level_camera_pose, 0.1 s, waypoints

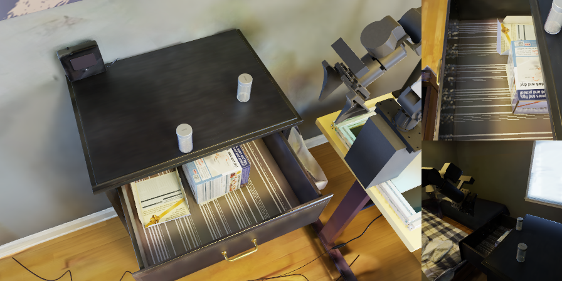R 293 663 545, -68 69 -25, -34 0 94, 73. Camera 889, 0 83 56, 100 0 0
R573666386432569475466500594073

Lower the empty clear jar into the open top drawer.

R556674403431572492488500599073
